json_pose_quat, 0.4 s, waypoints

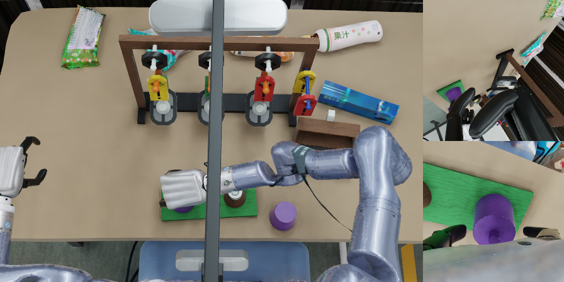R 282 75 70, 12 4 -99, -32 95 0, 72, tips -15 78 144, -24 135 154, -27 73 96, -43 81 86, -57 79 69. L 330 389 176, 50 -63 -59, 83 16 54, 55, tips 24 79 133, 44 123 147, 37 72 86, 53 78 76, 67 77 62. Camera -72 0 1278, 38 0 -93, 1 -100 0
{"right": {"position": [0.282, 0.075, 0.070], "rotation": [0.062, -0.163, 0.985, 0.012], "gripper": 0.072, "thumb": [-0.015, 0.078, 0.144], "index": [-0.024, 0.135, 0.154], "middle": [-0.027, 0.073, 0.096], "ring": [-0.043, 0.081, 0.086], "little": [-0.057, 0.079, 0.069]}, "left": {"position": [0.330, 0.389, 0.176], "rotation": [0.449, 0.648, 0.613, -0.039], "gripper": 0.055, "thumb": [0.024, 0.079, 0.133], "index": [0.044, 0.123, 0.147], "middle": [0.037, 0.072, 0.086], "ring": [0.053, 0.078, 0.076], "little": [0.067, 0.077, 0.062]}}

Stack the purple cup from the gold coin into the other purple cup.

{"right": {"position": [0.282, 0.075, 0.064], "rotation": [0.063, -0.164, 0.984, 0.012], "gripper": 0.037, "thumb": [-0.013, 0.085, 0.139], "index": [-0.025, 0.125, 0.153]}, "left": {"rotation": [0.450, 0.648, 0.614, -0.039], "gripper": 0.057}}
